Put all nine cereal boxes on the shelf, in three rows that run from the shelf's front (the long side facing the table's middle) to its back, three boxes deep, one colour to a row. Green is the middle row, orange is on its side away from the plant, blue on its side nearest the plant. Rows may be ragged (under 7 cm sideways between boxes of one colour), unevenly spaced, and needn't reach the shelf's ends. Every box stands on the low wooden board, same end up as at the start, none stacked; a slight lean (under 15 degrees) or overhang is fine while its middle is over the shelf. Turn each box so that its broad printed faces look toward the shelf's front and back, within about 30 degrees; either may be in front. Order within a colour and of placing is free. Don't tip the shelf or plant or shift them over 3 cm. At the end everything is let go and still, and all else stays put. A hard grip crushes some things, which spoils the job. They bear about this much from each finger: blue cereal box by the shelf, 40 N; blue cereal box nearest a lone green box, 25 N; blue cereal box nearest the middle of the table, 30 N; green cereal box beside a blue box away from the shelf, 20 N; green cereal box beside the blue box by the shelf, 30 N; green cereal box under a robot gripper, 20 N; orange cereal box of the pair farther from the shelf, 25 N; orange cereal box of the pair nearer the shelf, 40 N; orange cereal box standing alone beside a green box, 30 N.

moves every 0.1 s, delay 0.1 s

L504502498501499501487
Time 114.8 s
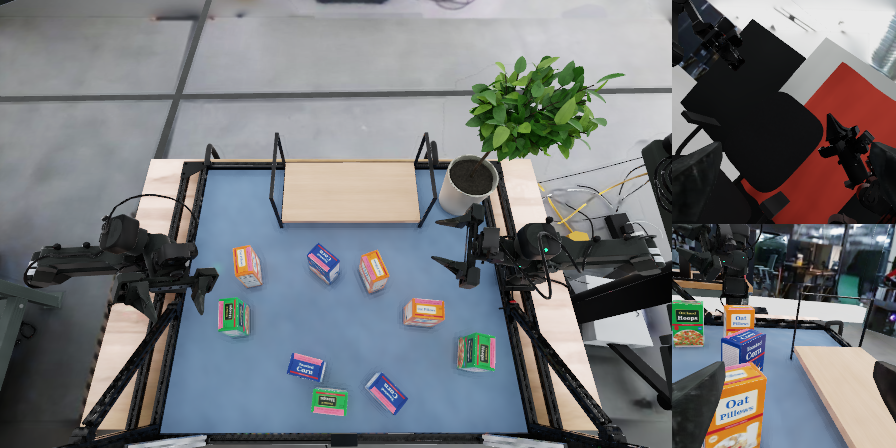C566 R556677322402503519519488598080 L428660274552478418431433474080

L509503497501499502487
L518506492504496503491
L525507489507494504500
L534512486513490504500
L539516485517488503500
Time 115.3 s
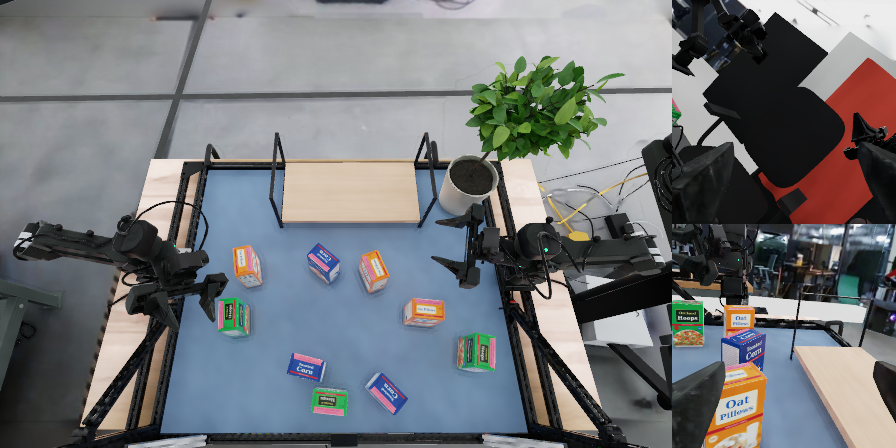C566 R556677322402503519519488598080 L436665270559489420438430464067

L543519483522486502500
L546521483525484502500
L547522483528483501500
L546522484529483500500
L544519486529483499500
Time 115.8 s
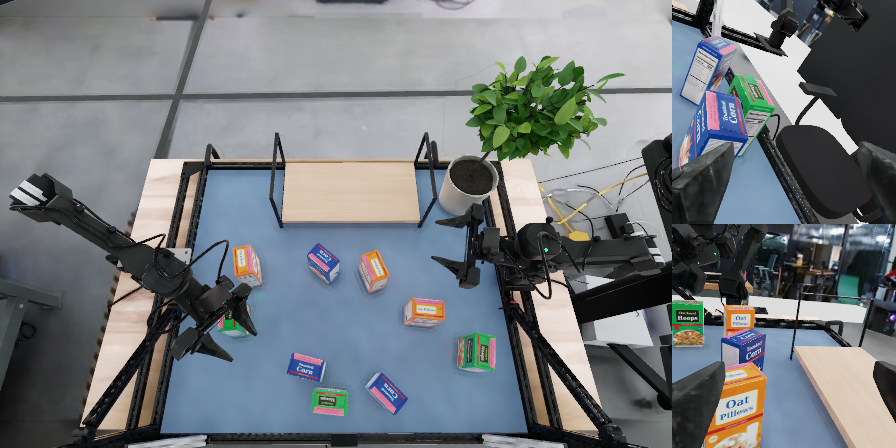C566 R556677322402503519519488598080 L458679262576525440456452424067

L541518487528484499500
L535514489525486499500
L531512492522487499500
L522507494516490499500
L515503496510494498500
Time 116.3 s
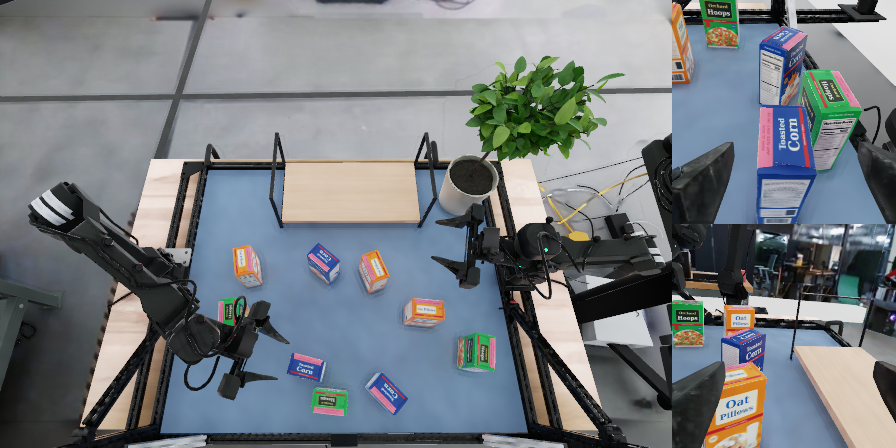C566 R556677322402503519519488598080 L475689257586544475476492403067

L507500497504497499500
L504498499
L502496499
L501497499
L501497499
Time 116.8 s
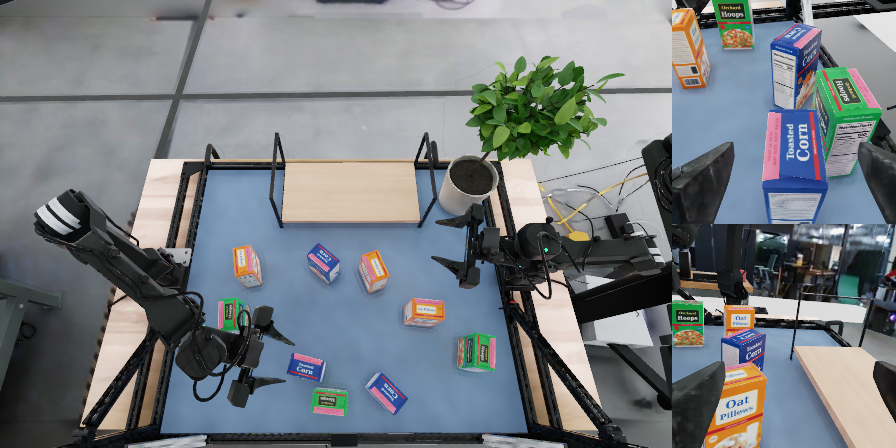C566 R556677322402503519519488598080 L477690256587545482480499402067

L501497499
L501498500
L500499499
L501499499
hold
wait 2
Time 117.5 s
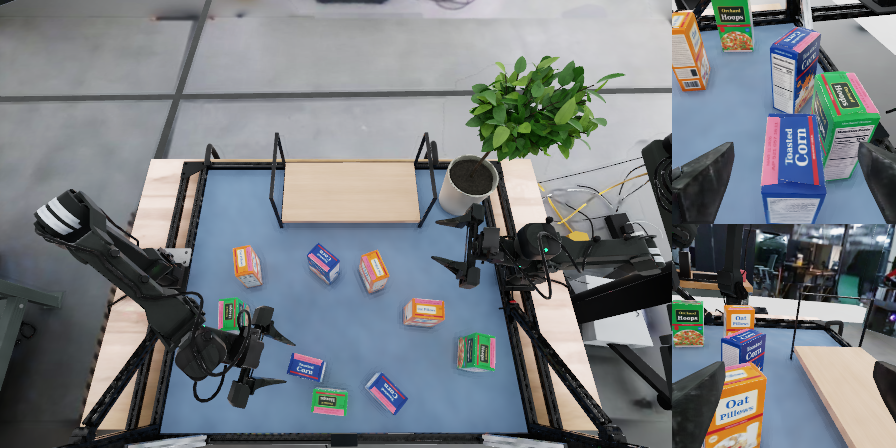C566 R556677322402503519519488598080 L478689256588544482480499402067

hold
L508512500
L517525499501501500500
L519531498
L517530497
L512523497
L508516498
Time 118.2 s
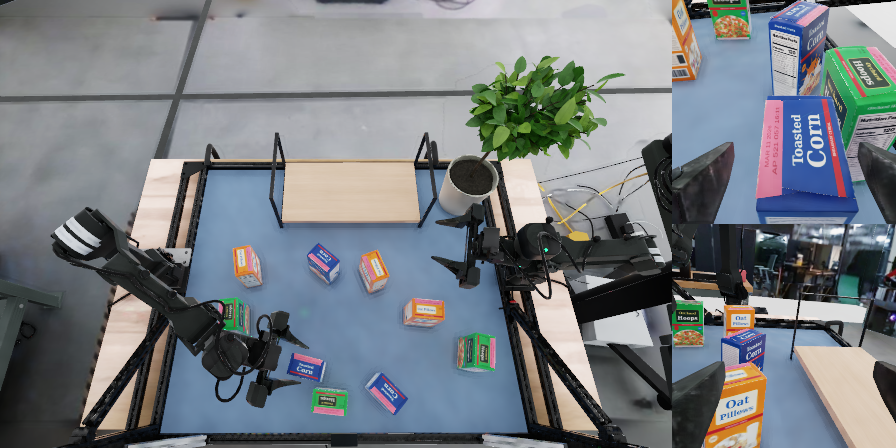C566 R556677322402503519519488598080 L484701255587545481479499402067

L504507499
L501502500
hold
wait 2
L500501499499500499494
L500502499500500500494
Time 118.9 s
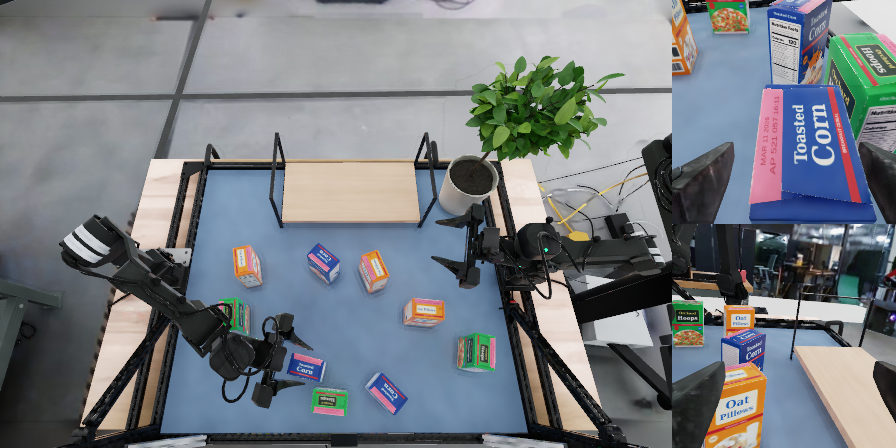C566 R556677322402503519519488598080 L486704255587545481479499402066

L500501500500500500488
L499501501500500500488
L500501501500500500488
L500502500500500500488
L500499500500500500488
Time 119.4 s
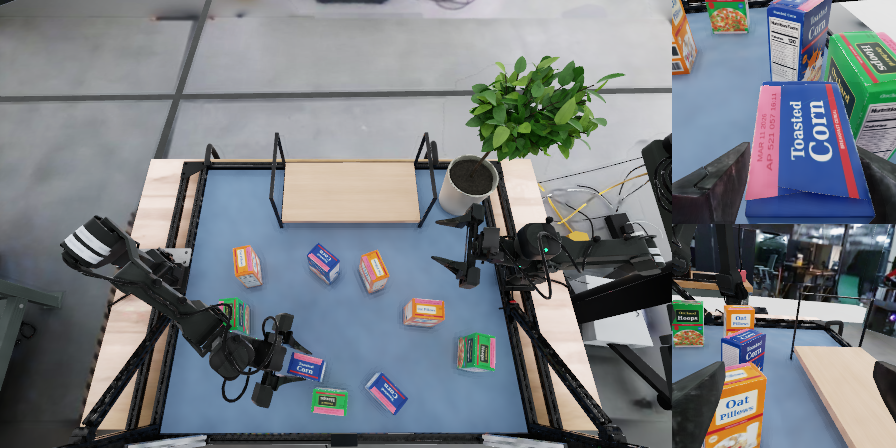C566 R556677322402503519519488598080 L486705255587544481479499402047

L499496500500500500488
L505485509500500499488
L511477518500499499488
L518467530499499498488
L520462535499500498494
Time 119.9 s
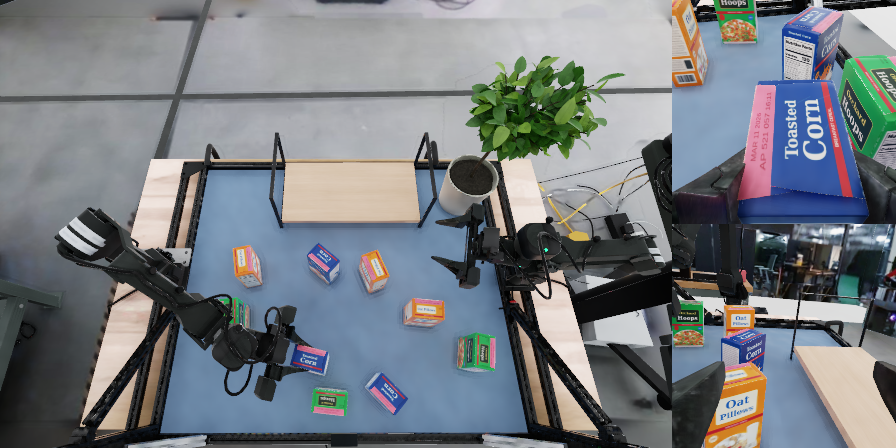C566 R556677322402503519519488598080 L489698260588544482480499402039

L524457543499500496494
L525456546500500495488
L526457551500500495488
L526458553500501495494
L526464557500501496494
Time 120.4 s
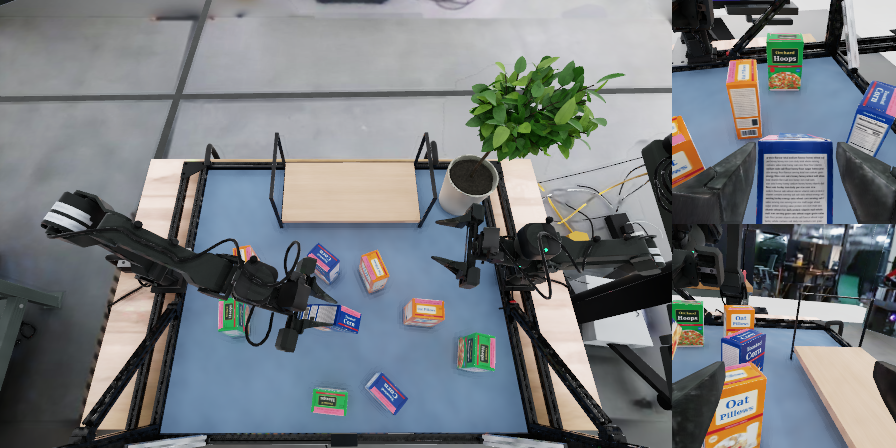C566 R556677322402503519519488598080 L501678282590538481480498402039

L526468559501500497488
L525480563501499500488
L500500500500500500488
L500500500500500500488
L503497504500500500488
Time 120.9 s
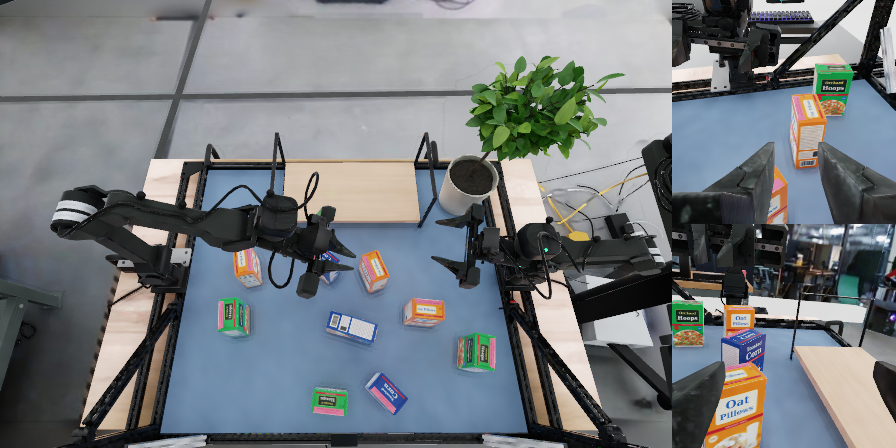C566 R556677322402503519519488598080 L510669301591536481480498402020

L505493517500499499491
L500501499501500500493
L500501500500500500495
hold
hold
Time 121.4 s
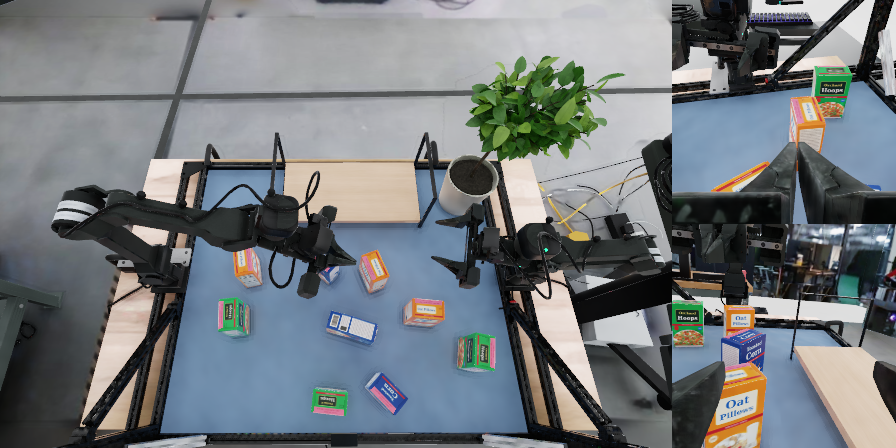C566 R556677322402503519519488598080 L511667303591536481480498402000

hold
hold
R498501498503499497486 L498502500501501501540
R497501496506498494486 L495503501503502502540
R493502492512495489491 L490506502506503504540
R490505489516493485500 L486507504508504505535
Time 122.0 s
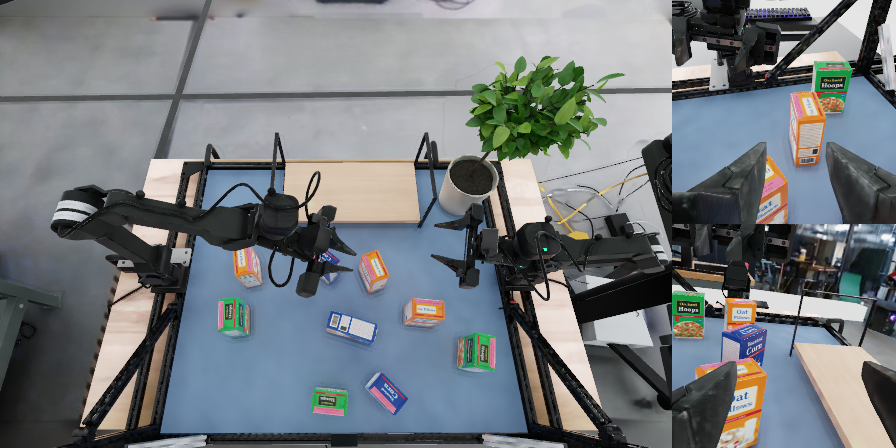C566 R555677321402507518516482597067 L509668304590538481479500402038

R486505485522490482500 L481510505510506507523
R484506482526488479500 L478511505511508508510
R482506481530486478500 L474513506513510509500
R480506480532484478500 L472514506514511510500
R478507480534481478500 L470514507514512510500
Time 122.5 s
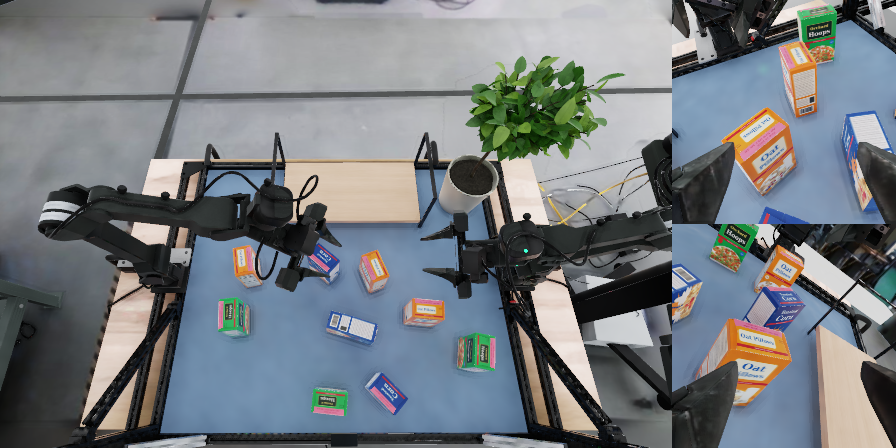C566 R548680312407535507485442580066 L498674306581554477465514407066

R478507479535479478500 L468515507513513510500
R477509479535476479500 L466514507512514510500
R476508478535474481500 L464514508512515511500
R476509478534472482500 L463514508511516511500
R477510477534471482500 L463513508509516510500
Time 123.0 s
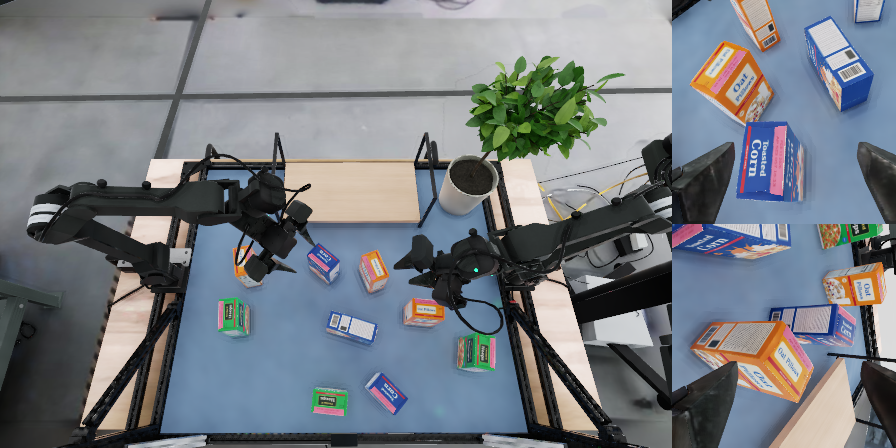C566 R536685301424564503437425519066 L481681310562573472440522423066

R477512478532470483500 L463513508507516510500
R477513477530469483500 L463512508506516510500
R479515477527469483500 L464511507504516510500
R480516476525469484500 L464510507503515509500
R482517478521470485500 L466509506501514509500
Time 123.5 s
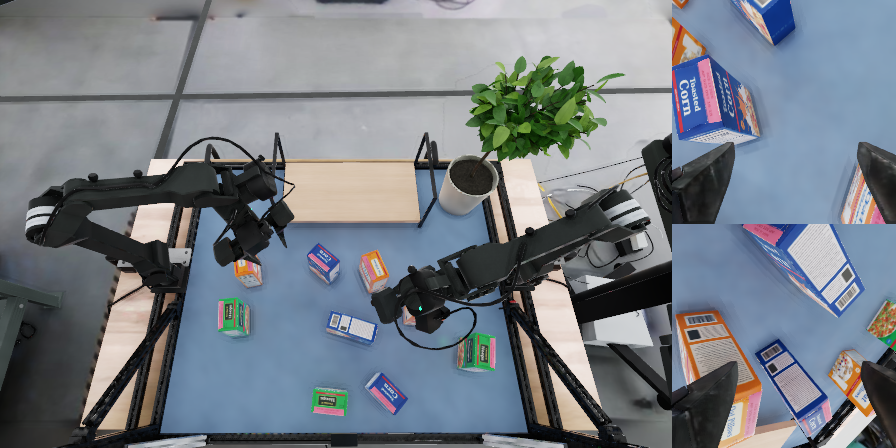C566 R526692290444583505429455447066 L462686314539585465417516446066

R483517478519470486500 L467508505500513509500
R485517479517472487500 L470506504499512508500
R486517481515474489500 L472506504498510507500
R489515484512478491500 L477505504497508506500
R491513486510481492500 L481504503497507506500
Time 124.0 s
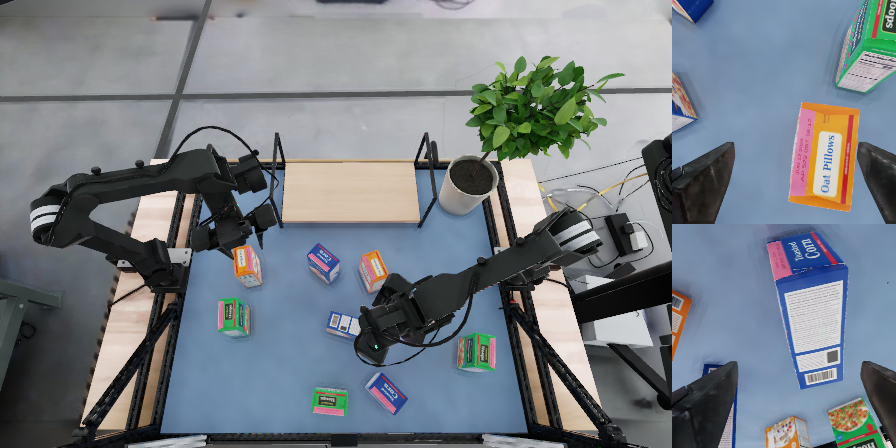C566 R518700280461592508459490409066 L446689316519588457407502464066

R493509490507487494500 L486502502498505504500
R496507494505491496500 L491501501499503503500
R498503498502496498500 L496501501
hold
hold
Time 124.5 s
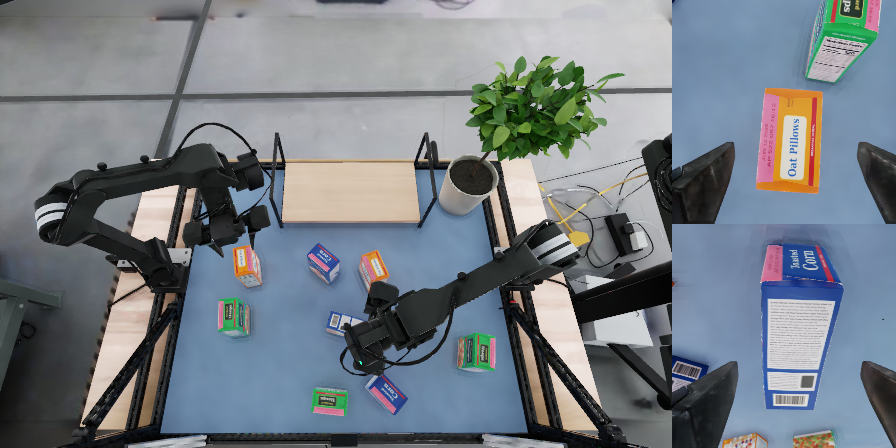C566 R516704276466594510476501403066 L441690317512587453405496470066

hold
hold
R497511501500502500500 L502511496500504500500
R492521503500503500500 L504521492500507499500
R492527503 L505528487500506500500
R494526503 L504529486
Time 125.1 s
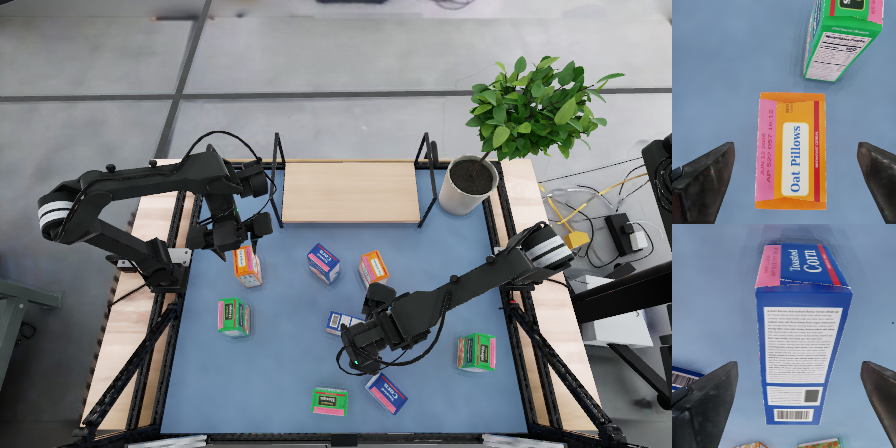C566 R514709277467594510473501404066 L442695315509587452403496475066

R496520501 L503522488
R498514500 L502515493
R499506500 L501507497
R500502500 L500503498
hold
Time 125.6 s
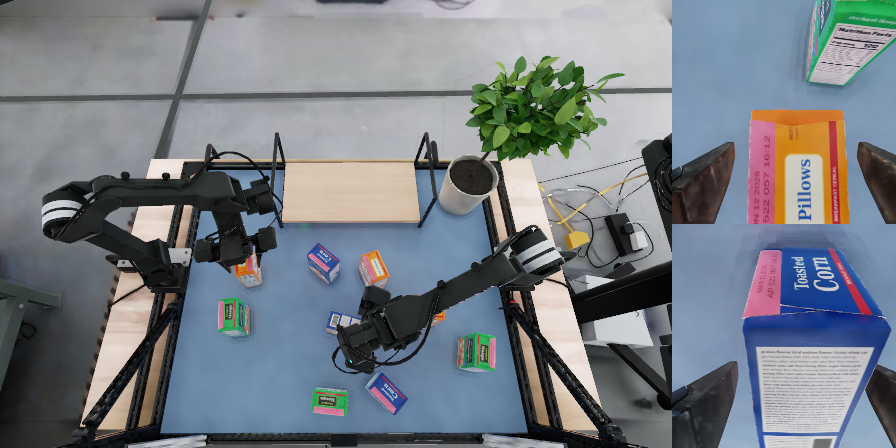C566 R513716277467594510473501404066 L443704311508588452403496476066

hold
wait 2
R500501501500500500494 L500500500500501499494
R500502501500500500494 L500501500500500500494
R500502500500500500488 L500501500500500500488
R500501500500500500488 L500501500500500500488
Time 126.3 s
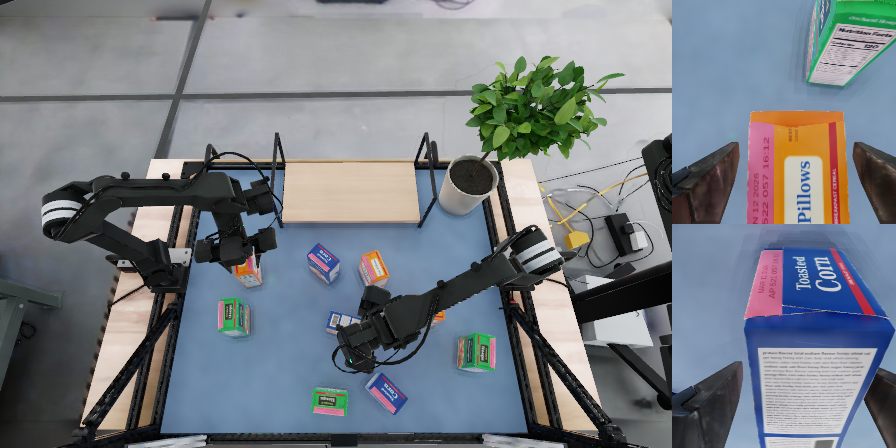C566 R513717278467594510473501404059 L443704311508588452403496476060

R500500500500500500488 L500501500500500500488
R500500500500500500488 L500501500500500500488
R500498500500500500488 L500498501500500500488
R500496500500500500488 L500496500500500500488
R496487497496504503488 L508489504500496499488
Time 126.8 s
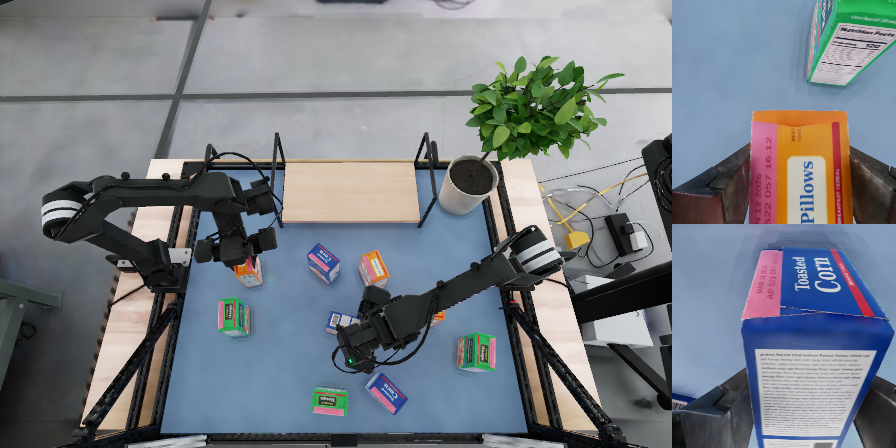C566 R513717278467594511473501404041 L443704311508588452403496476040

R491480495492507506488 L514484507500492499488
R486475492486512509494 L523480513500487499488
R484474492483515510494 L527479516500484500494
R483476492480519511494 L532478520499481500494
R482479493477523511504 L535479523498480499494
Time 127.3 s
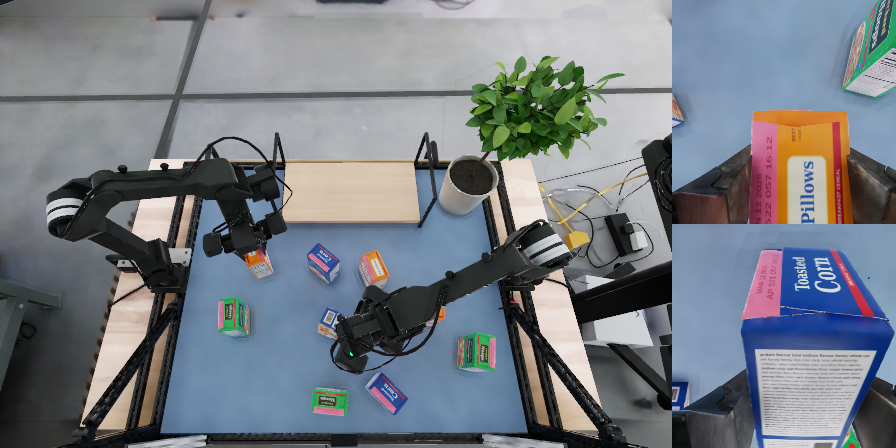C566 R507707274457590500457479412040 L453696316517588455409497458039

R481483493473526510500 L536480527498478498504
R480485493471527509500 L537481530498477498500
R481489493468528508500 L537482534497477499500
R482491494466528506500 L536484537496476498500
R483494494464527504500 L532486541496477498500
